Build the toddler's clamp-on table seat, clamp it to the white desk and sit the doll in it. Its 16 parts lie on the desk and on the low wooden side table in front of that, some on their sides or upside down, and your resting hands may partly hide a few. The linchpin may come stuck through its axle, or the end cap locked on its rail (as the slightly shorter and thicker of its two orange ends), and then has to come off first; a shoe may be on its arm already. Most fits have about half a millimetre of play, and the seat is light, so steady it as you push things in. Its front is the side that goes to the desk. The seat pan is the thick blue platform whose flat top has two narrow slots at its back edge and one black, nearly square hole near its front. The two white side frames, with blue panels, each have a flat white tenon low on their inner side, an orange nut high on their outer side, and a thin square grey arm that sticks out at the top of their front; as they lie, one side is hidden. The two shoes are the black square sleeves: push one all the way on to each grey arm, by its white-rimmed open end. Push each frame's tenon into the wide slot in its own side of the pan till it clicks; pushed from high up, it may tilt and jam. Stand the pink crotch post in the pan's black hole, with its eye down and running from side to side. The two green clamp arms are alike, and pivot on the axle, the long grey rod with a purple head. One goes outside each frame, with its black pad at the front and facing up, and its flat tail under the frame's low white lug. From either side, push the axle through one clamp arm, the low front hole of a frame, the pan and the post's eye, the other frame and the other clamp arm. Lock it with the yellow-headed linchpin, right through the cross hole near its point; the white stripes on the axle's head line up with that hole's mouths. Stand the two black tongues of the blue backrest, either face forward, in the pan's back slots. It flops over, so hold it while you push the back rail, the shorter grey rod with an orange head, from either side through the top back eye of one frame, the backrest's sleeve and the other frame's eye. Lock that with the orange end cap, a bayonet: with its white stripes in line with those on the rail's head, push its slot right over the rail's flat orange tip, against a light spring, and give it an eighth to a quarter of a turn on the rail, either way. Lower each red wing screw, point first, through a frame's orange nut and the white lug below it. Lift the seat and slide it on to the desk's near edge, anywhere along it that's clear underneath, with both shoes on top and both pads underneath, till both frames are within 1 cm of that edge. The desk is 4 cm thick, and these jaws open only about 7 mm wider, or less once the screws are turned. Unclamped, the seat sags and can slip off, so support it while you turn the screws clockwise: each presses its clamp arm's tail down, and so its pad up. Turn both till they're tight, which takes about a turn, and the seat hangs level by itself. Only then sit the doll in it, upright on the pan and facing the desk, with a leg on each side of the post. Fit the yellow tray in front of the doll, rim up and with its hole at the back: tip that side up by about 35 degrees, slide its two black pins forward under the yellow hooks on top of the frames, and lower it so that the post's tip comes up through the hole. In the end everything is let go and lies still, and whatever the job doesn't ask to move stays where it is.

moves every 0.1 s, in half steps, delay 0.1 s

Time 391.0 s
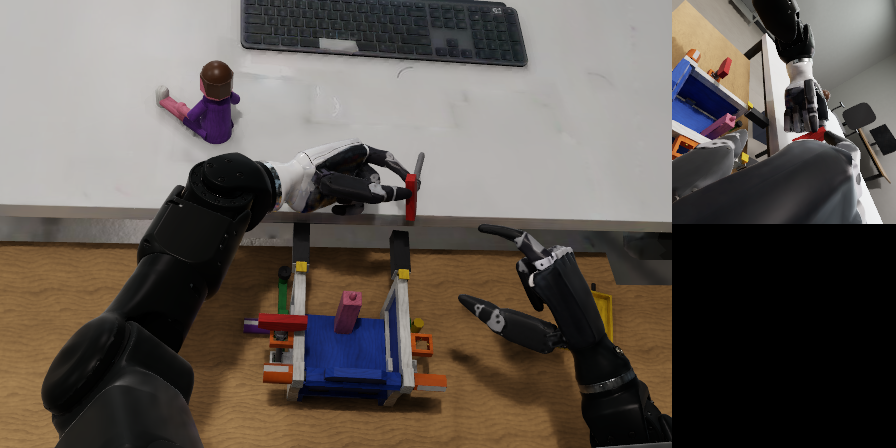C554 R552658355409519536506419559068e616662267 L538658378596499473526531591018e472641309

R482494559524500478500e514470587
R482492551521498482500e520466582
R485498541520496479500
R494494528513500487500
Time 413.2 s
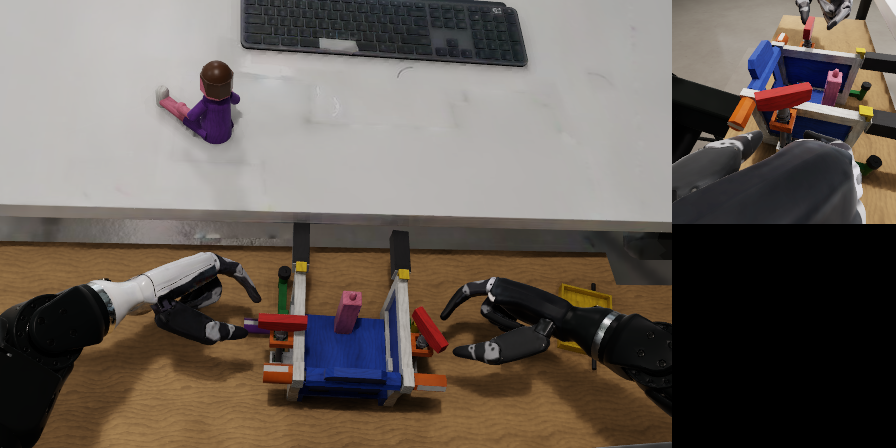C554 R553685348415547478476501597036e634646288 L496682348585548479524500597035e443647275

R500506498e506492506 L510514497
L506508496
R502496506 L504504498
R502498504 L500504500
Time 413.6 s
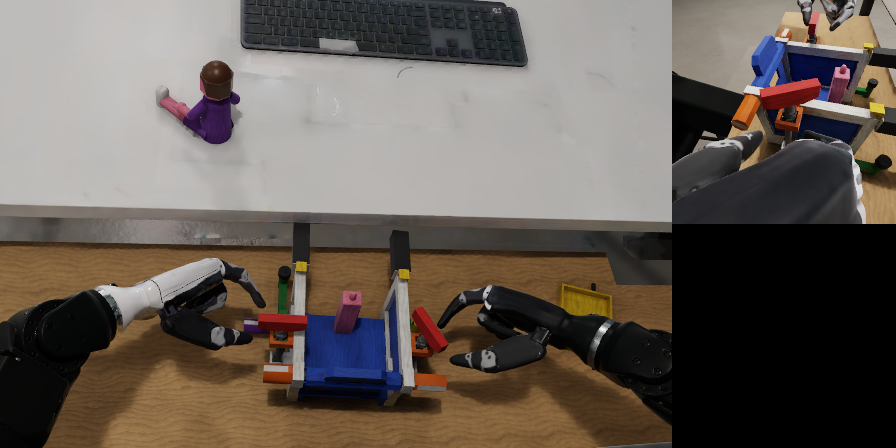C554 R553687346415548478476502597036e634645288 L497683348585548479524500597035e444648275

L500504500
L502504500
hold
hold
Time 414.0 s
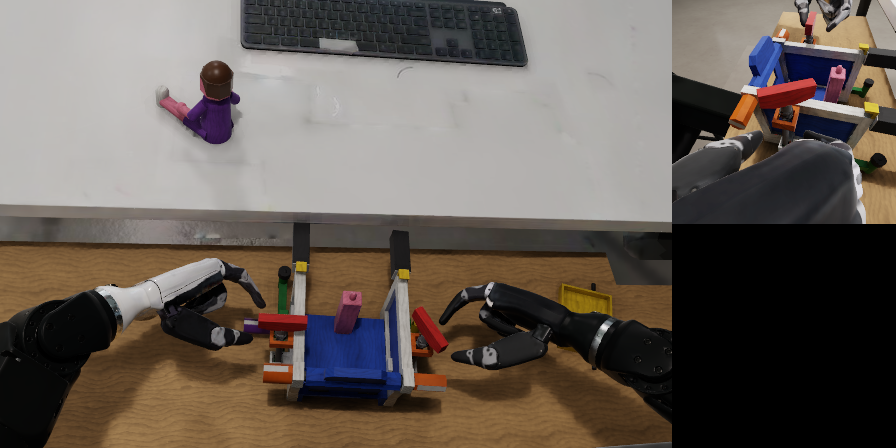C554 R553686347415548479477501597036e634645288 L497684348585548479524500597035e444648275

hold
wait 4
R488504497 L510506497
R480510497 L520510495
R476512494 L523512492
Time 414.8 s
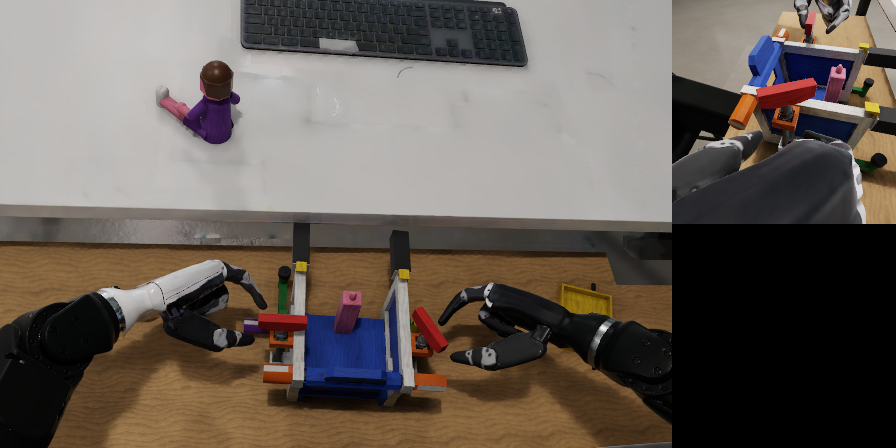C554 R552687347415548479477501597036e634645288 L498685348585549480524500597035e445649275

R478510496 L519508493
R484510497 L514508495
R486510499 L514506497
R486512497 L514506497
